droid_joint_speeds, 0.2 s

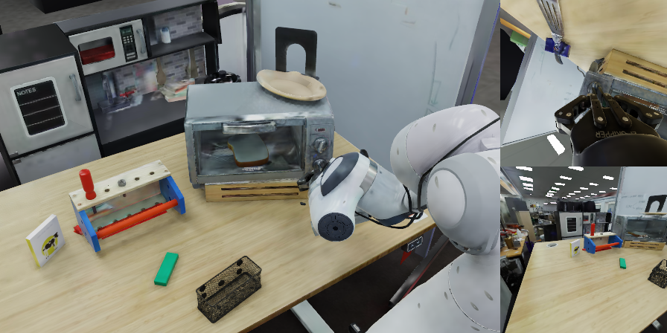R joints -1 -20 -25 -156 -145 144 127, 462 -263 122, 68 -65 -33, 56 76 -33, 11. Camera -163 508 915, 59 -50 -63, -65 -76 0

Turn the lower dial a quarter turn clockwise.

[0.30, -0.06, -0.31, -0.01, 0.01, -0.07, 1.57, 0.87]
